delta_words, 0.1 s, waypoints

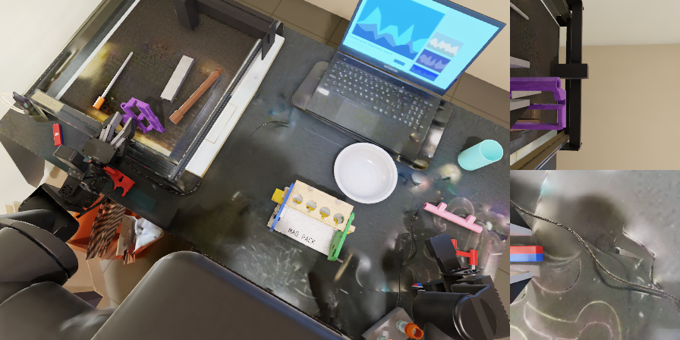R 433 857 -72, 0 100 -1, 97 0 24, 37. L -340 748 346, 41 0 91, 91 0 -41, 32. Camera 899, 0 96 28, 100 0 0

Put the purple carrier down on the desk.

R right 0 tipaway 1 open 1 L right 3 away 6 cw 1 tipleft 1 close 1
